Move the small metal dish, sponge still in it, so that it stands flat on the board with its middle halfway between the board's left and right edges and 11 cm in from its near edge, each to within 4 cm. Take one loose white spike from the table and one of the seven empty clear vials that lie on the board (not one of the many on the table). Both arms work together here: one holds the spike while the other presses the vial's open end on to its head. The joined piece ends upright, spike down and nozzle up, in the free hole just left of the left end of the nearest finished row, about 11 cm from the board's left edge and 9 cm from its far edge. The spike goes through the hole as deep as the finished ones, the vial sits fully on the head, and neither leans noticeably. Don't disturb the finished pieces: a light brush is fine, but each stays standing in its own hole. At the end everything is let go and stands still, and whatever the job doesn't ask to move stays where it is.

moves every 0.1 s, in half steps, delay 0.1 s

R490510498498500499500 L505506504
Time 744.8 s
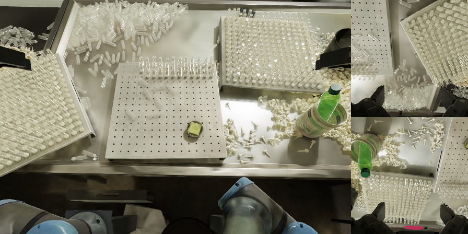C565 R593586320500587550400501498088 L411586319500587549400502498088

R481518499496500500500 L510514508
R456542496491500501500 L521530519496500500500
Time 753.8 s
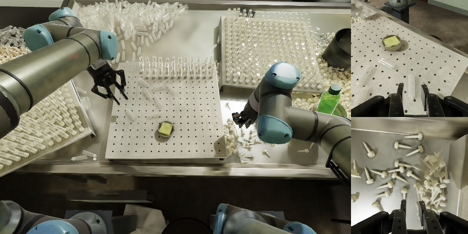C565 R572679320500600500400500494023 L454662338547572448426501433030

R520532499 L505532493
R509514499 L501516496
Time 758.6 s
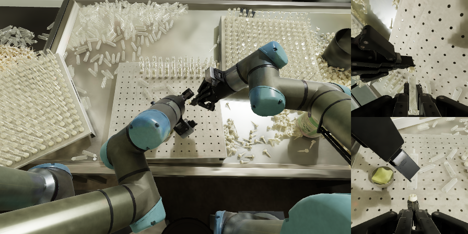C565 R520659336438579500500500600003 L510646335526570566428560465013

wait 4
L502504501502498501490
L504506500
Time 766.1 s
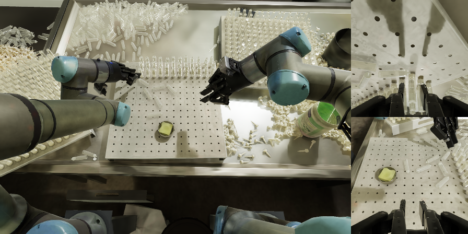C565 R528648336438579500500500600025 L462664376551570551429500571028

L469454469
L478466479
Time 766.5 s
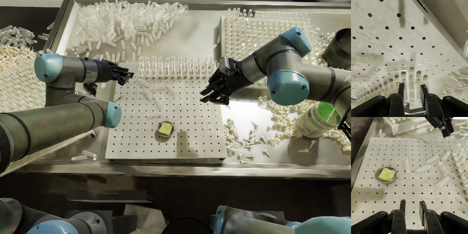C565 R528648336438579500500500600025 L457658371551570551429500571028

hold
hold
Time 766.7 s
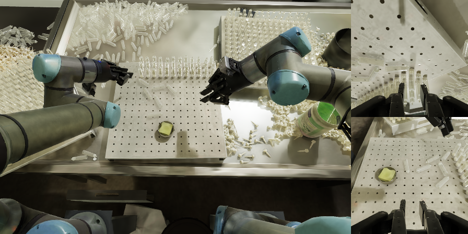C565 R528648336438579500500500600025 L457658371551570551429500571028

hold
hold
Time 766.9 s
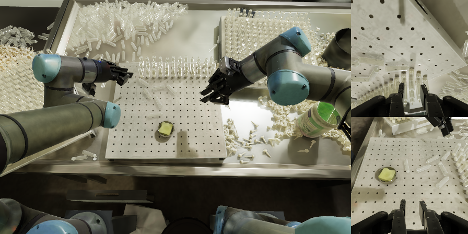C565 R528648336438579500500500600025 L457658371551570551429500571028

hold
hold
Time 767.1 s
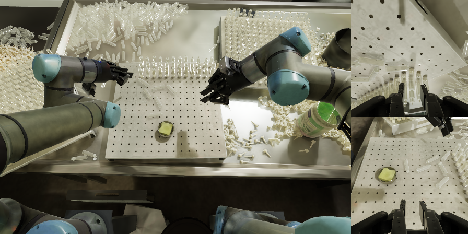C565 R528648336438579500500500600025 L457658371551570551429500571028

hold
hold
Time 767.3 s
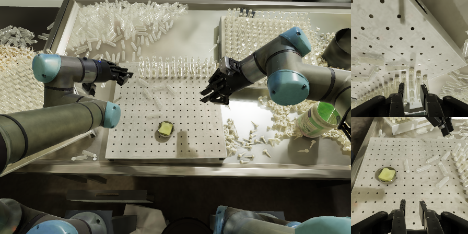C565 R528648336438579500500500600025 L457658371551570551429500571028

hold
hold
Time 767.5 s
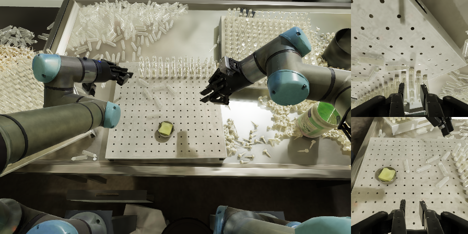C565 R528648336438579500500500600025 L457658371551570551429500571028

hold
hold
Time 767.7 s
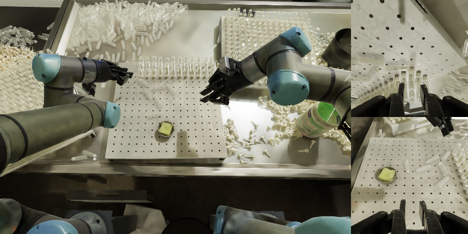C565 R528648336438579500500500600025 L457658371551570551429500571028

done
